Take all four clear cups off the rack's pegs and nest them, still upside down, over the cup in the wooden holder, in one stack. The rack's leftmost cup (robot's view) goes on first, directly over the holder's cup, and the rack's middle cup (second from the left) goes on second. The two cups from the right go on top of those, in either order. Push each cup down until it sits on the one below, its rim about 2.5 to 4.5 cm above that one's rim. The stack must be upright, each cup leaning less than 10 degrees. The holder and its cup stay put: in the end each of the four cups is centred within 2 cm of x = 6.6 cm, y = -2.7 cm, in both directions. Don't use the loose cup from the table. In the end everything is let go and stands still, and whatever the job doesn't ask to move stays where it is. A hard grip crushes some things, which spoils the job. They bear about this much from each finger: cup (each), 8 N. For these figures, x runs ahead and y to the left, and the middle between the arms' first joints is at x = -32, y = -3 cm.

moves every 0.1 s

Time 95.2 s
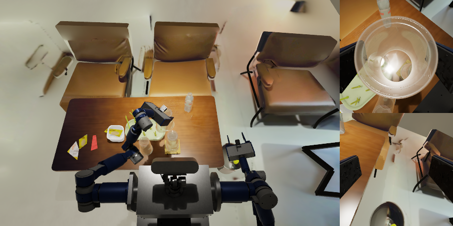C561 R604815386502538593595469511086e617796244 L495768396542581541570500428073e442771345

L523501458500515500500
L519502466500512500500
L515502472500509500500
L508501485500504500500
L502501497
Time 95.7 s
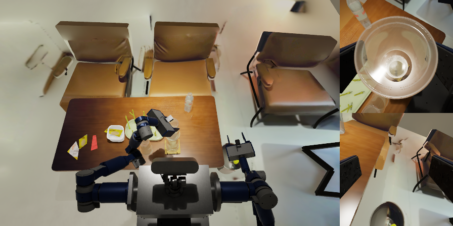C561 R604815386502538593595469511086e617796244 L503769382549581534556500417073e446774342

hold
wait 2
L500512500
L499524500499501499500
L499535500
L500542500
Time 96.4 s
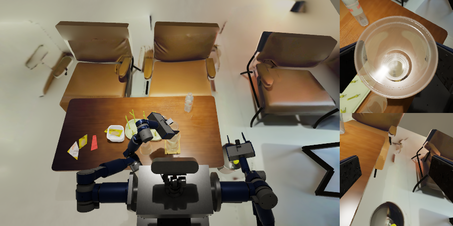C561 R604815386502538593595469511086e617796244 L503780382550580533556499417073e441781338

L499545499
L499545499
L499539500
L499532500
L500524500e497513483
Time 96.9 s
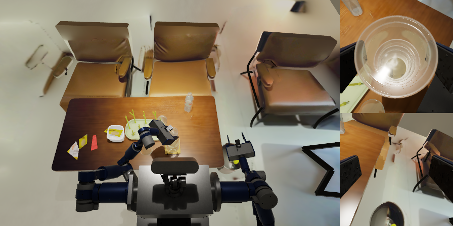C561 R604815386502538593595469511086e617796244 L503800382550580533556499417073e432794329

L500519499e501510485
L500509499
L500502500
hold
hold
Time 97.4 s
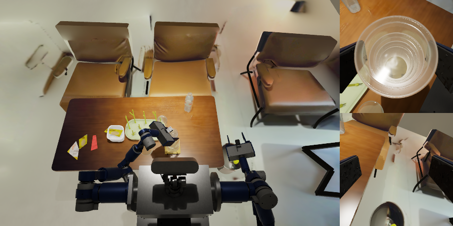C561 R604815386502538593595469511086e617796244 L503803382550580532556499417073e432796325

L500500500500500500513
L500500500500500500513
hold
hold
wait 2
L499489499
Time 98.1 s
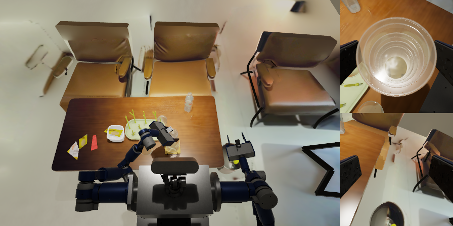C561 R604815386502538593595469511086e617796244 L503803382549581532556499417085e433795326

L498479499
L494465502
L490456504500499500500
L479477522500497501500
L468501538501496501500
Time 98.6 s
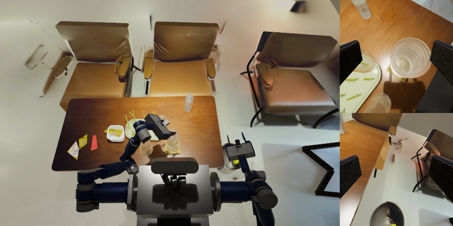C561 R604815386502538593595469511086e617796244 L495789388548581534558499419085e436788334

L466516539500495501500
L470522536500496501500e480506501
L473525531
L476526528500498500500
L481524523
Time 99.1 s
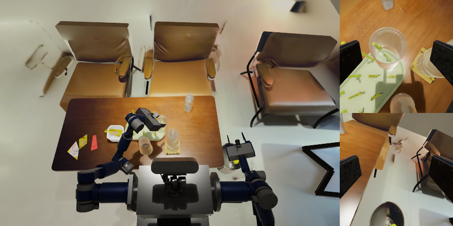C561 R604815386502538593595469511086e617796244 L480801406545581537563500422085e425791335

L485521518500498501500
L492511509
L498502501
hold
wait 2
L505505499506501503500
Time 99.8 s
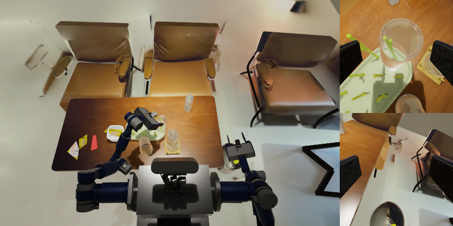C561 R604815386502538593595469511086e617796244 L478806409543581539564503423085e422792334

L511510497512501505500
L512518503507500503500
L512524510
L510520511
L508517509
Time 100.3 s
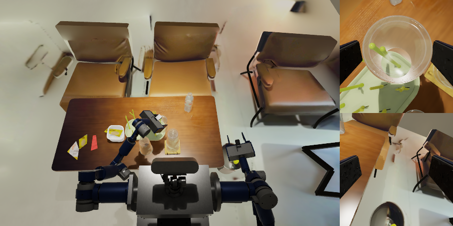C561 R604815386502538593595469511086e617796244 L483815412540579545563512423085e422796329

L505509505500500501484
L501502501500500501484
L500500500500500500495
L500501500
L500492500
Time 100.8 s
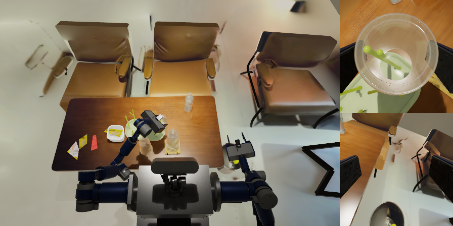C561 R604815386502538593595469511086e617796244 L484817413540580545563512423073e422796329

L500484500499500499500
L501470500498500498500
L501459500497500499500
L501451501497500499500
L501448500497500498500
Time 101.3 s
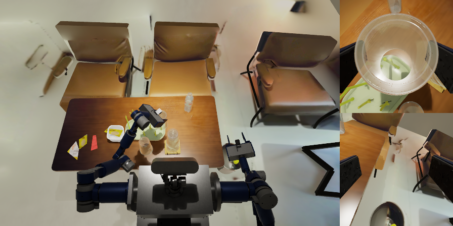C561 R604815386502538593595469511086e617796244 L484797413541581541564507423073e427786339

L502447500497500498500
L502446500497500498500
L501452500498501498500
L501459500498501498500
L501479499
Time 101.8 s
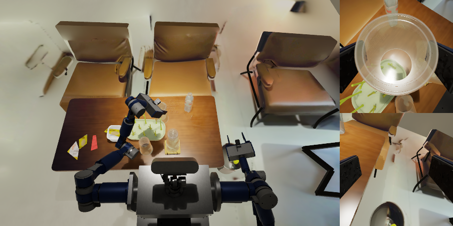C561 R604815386502538593595469511086e617796244 L485773413544582537563501422073e433770349

L501494500
hold
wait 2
L505495490
L510489481500501500500
L518482469500503499500
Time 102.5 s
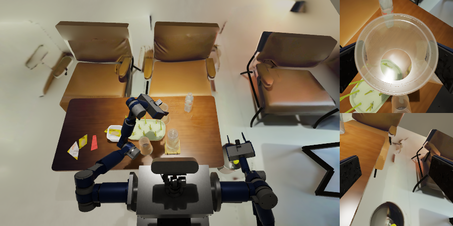C561 R604815386502538593595469511086e617796244 L488769407545582536562500422073e437768349

L524477459500504498500
L526480455500505499500
L526486454500504499500
L522494461
L517501468500502500500
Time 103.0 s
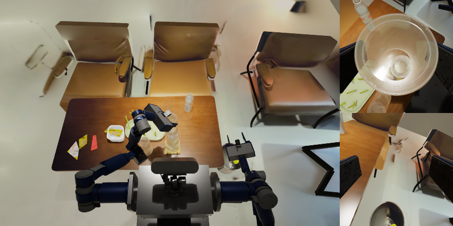C561 R604815386502538593595469511086e617796244 L501762384549581533557499418073e449767344

L509502484
L502501497
hold
hold
L500512500
L499524500499500500500
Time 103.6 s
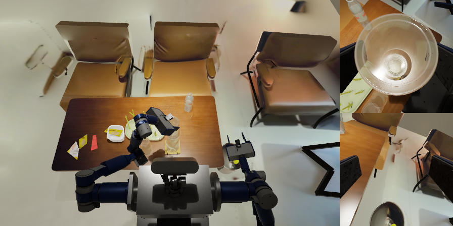C561 R604815386502538593595469511086e617796244 L503766381549581532557498418073e449771342

L499535500
L500542500
L499545499
L499545499
L499539500
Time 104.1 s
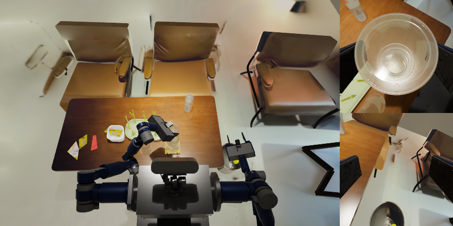C561 R604815386502538593595469511086e617796244 L503787382549581532557498418073e440786334

L499533500
L499524500
L499518499
L500509499
L500503500e503502495
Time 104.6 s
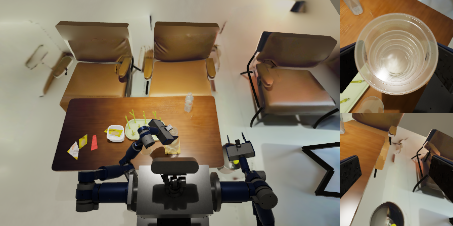C561 R604815386502538593595469511086e617796244 L502797382549581532557498418072e435792329

Le504501497
hold
hold
hold
L500500500500500500514
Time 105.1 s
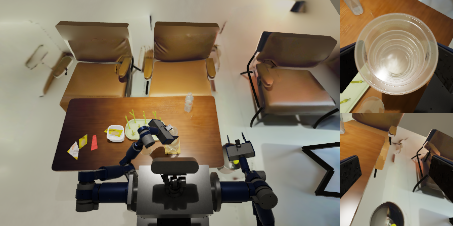C561 R604815386502538593595469511086e617796244 L502797382549581532557498418077e435793329

L500500500500500500514
hold
hold
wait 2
L496493497
L492486495
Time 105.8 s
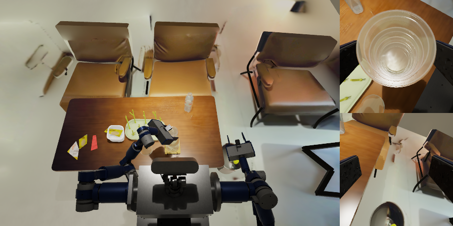C561 R604815386502538593595469511086e617796244 L501796381549581532557498418085e436792329

L486477491
L482469489
L481466488
L480465487
L484471490
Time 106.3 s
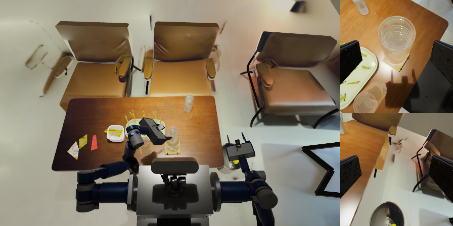C561 R604815386502538593595469511086e617796244 L491779374549581532557498418085e441785335

L488478493
L494489496
L499497499
hold
hold
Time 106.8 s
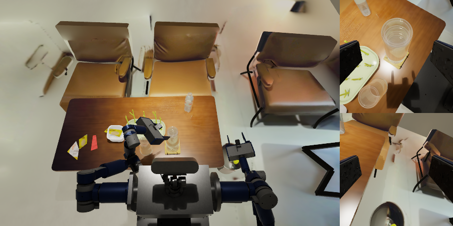C561 R604815386502538593595469511086e617796244 L489775373549581532557498418085e443781337

hold
hold
hold
hold
hold
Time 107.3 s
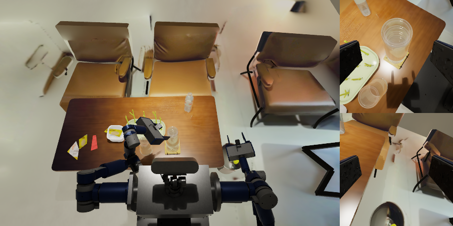C561 R604815386502538593595469511086e617796244 L489775373549581532557498418085e443781337

hold
hold
hold
hold
hold
